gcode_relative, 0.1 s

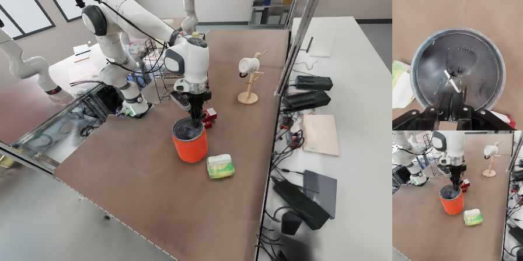R 597 -175 224, -9 -13 -99, -86 51 1, 0. Camera 851 -610 748, -33 56 -76, 91 39 -11

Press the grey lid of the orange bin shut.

G91 G1 X0.1 Y0.1 Z0.7 A0.0 B0.1 C-0.1 S0.6
